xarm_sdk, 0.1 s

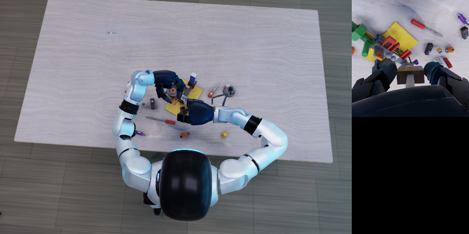R 239 -12 194, 31 33 -89, -34 91 22, 39, tips -19 67 128, -18 114 127, -51 51 53. L 280 40 234, -69 -36 -63, 49 -87 -4, 23, tips 2 67 126, 3 97 131, 43 43 56. Camera 31 27 996, 23 1 -97, 3 -100 0
right.set_servo_cartesian([238.7, -12.0, 193.9, 166.2, 23.2, -164.9])
right.set_gripper_position(338)
right.move_thumb(-18.6, 66.6, 128.4)
right.move_index(-18.2, 114.1, 126.5)
right.move_middle(-51.3, 50.9, 53.5)
left.set_servo_cartesian([280.0, 40.0, 233.9, -176.5, 50.8, 32.1])
left.set_gripper_position(210)
left.move_thumb(2.1, 66.9, 126.0)
left.move_index(2.9, 96.8, 131.0)
left.move_middle(42.7, 42.5, 56.4)

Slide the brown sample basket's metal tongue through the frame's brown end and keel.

right.set_servo_cartesian([238.8, -12.2, 194.0, 166.2, 23.2, -164.9])
right.set_gripper_position(0)
right.move_index(-18.2, 114.2, 126.6)
right.move_middle(-51.3, 50.9, 53.4)
left.set_servo_cartesian([289.3, 19.0, 236.7, -171.4, 41.9, 31.4])
left.set_gripper_position(269)
left.move_thumb(1.9, 67.8, 125.8)
left.move_index(2.9, 96.7, 131.0)
